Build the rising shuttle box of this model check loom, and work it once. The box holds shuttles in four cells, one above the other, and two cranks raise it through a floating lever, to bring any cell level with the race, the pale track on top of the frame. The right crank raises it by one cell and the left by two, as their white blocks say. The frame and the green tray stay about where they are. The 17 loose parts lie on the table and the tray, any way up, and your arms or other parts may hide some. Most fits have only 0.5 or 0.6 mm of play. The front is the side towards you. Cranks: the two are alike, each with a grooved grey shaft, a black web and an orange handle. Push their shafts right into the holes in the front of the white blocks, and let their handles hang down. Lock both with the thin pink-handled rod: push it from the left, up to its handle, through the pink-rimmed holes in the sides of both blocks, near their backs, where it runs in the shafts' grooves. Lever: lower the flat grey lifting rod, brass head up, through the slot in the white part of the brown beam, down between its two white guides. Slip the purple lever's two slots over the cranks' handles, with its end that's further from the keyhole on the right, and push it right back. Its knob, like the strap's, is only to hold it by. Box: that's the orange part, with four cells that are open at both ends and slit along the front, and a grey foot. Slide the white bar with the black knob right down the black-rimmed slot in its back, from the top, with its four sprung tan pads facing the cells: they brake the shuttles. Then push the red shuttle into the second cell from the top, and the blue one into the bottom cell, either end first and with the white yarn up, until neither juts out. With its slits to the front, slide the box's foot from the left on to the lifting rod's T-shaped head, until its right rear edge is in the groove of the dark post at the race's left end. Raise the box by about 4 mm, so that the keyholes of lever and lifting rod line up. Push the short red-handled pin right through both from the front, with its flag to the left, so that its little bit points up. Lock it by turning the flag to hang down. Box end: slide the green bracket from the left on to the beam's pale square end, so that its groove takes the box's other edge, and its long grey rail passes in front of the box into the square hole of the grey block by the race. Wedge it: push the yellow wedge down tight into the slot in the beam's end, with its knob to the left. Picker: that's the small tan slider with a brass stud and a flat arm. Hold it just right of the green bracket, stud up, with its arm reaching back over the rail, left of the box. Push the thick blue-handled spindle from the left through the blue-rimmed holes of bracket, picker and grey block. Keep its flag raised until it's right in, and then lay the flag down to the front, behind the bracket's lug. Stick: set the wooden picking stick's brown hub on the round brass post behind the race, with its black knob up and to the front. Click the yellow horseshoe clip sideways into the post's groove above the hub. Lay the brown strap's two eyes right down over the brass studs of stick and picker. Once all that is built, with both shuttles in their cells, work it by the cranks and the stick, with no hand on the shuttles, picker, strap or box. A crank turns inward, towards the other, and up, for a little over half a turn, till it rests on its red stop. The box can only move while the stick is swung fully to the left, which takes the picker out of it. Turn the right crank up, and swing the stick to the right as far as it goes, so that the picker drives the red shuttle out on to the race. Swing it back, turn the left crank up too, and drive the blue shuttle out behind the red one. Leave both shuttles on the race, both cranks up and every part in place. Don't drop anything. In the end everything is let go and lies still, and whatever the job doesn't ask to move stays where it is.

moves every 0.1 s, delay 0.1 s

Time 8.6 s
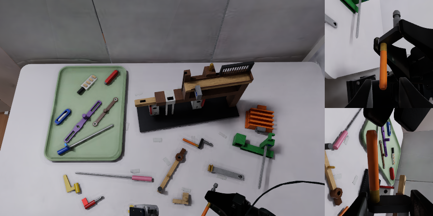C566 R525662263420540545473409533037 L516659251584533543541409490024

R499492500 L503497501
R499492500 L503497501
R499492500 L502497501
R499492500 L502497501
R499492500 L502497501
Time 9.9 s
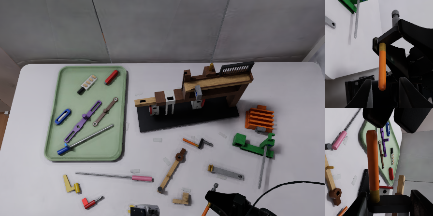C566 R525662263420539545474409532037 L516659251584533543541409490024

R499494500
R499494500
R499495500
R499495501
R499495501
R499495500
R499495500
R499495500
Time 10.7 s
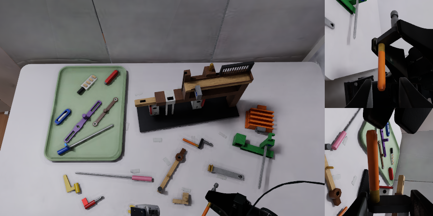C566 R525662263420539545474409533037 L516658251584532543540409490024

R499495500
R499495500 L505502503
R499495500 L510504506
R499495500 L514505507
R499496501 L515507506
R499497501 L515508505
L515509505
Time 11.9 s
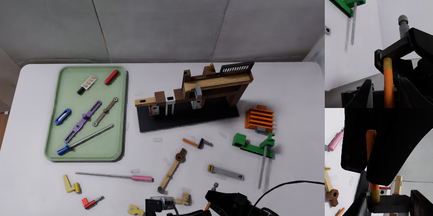C566 R525660263419538545475409532037 L524661256584532544540409489024

L500502498
L500502498
L500502498
hold
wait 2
L499501499499501500476
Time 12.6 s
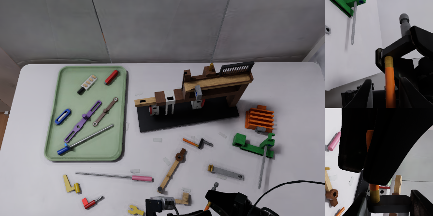C566 R525660264419538545476409532037 L524662256584532544540409489024

L499501500499501500477
L499502499499501501491
L498503498499501501495
L498503498499500501495
L498504499499500501495
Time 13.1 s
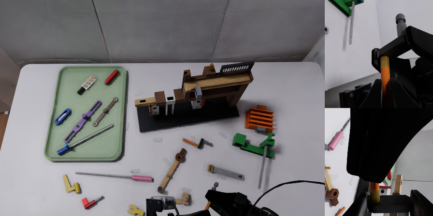C566 R525660264419538545475409533037 L524661256584531544539409489007

L498503499
L498503500
L498503500
L498503500
L498503500
L498503500
L498503500
L498503500
L498503500
L498503500
L499503499
L499503499
L498503500
R500500500501500500526 L498503500
R500500500501500500526 L499503499
R500500500500500500521 L499503499
R502502501
R502502501
R502502501
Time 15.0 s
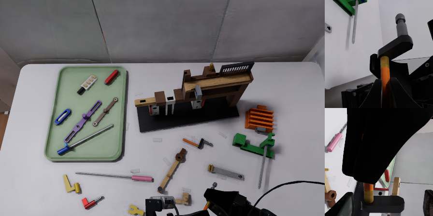C566 R525660263419537545475408531062 L524662256584532544540409491007

R502502502
R508505502493506503500
R514508502486510507500
R519512502480513509500
R522517501477514509500
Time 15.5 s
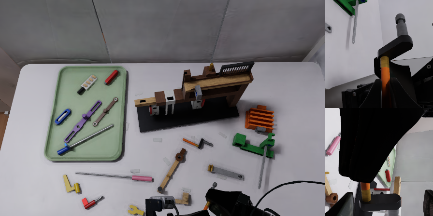C566 R526659263418536545481409538062 L524662256584532544540409491007

R521518501475515510500
R520518501473516510500
R519513505472519509500
R517510507471521508500
R515502512471524507500
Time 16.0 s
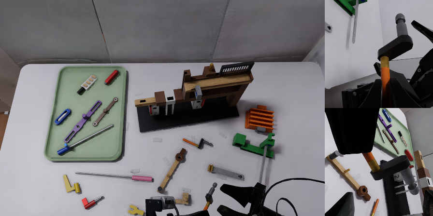C566 R533663264423541549504427568062 L524662256584532544540409490007

R513495515472525506500
R512492519472527504500
R511492521472528503500
R508491520473527503500
R506491519474526504500
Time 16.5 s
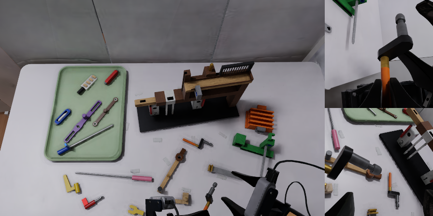C566 R537657272439555557538458582062 L524662256584532544540409490007

R505490521475527505500
R505489523475528506500
R508482531479530509500
R511475537482531511500
R520468547490532511500 L501501515504497502494
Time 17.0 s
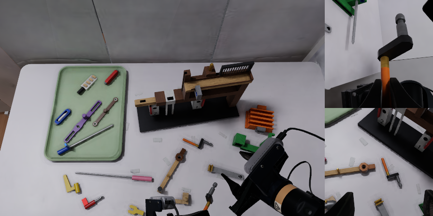C566 R539649284456568558571486569062 L524662256584532544540409490007

R527465553495531511500 L503503530509493505494
R531468549499527509500 L504506551514489509494
R531473542501523507500 L505507564516487512494
R520486525500514504500 L502510573516485514494
R510497511499508502500 L500512575515485515494
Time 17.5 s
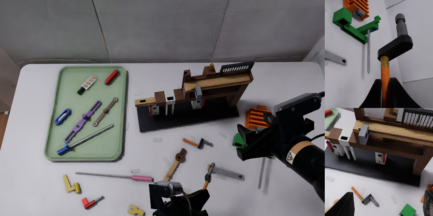C566 R549634304472565570593499538062 L525666271575534557553417480007

R504503503498503501500 L499515575514484516494
R502504501498502501500 L500516575513482516494
R502504500 L505522572510480514494
R501504500 L510528568508478513494
R501504500 L517541553503476510494
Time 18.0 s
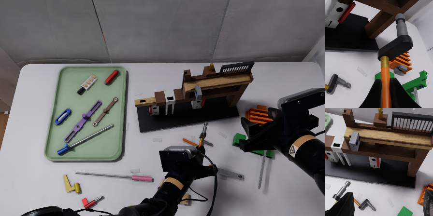C566 R550633306474565571594500534062 L526675301550537578575437482007

R501504500 L521551540500474509494
R501504500 L517557527497476508494
R501504500 L511558519496478508494
R500504500 L504543520496484505494
R500503499 L499527524497489503494
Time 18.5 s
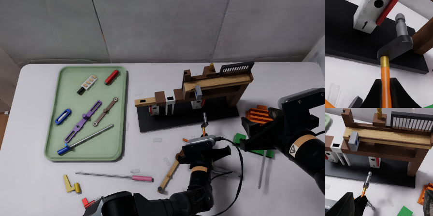C566 R550633306475565571594500533062 L533699316517542589586450507007

R500503499 L497510526498494500494
R500502499 L495499528500497498494
R500502499 L497496520500498497494
R500502499 L501497510499500497494
R500502499 L505498504499500497494
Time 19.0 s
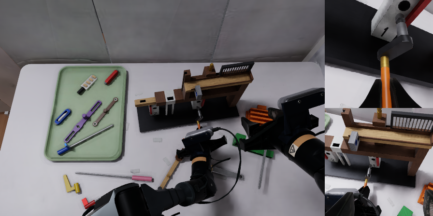C566 R550633306475565571594501533062 L530704324509543590587453514007

R500502499 L507498501498501497494
R500502499 L506497501499501497494
R500502499 L505497500499501497494
R500502499 L505497500498501497494
R500502499 L505498501498501497494
L505497501499501497494
L504497501499501497494
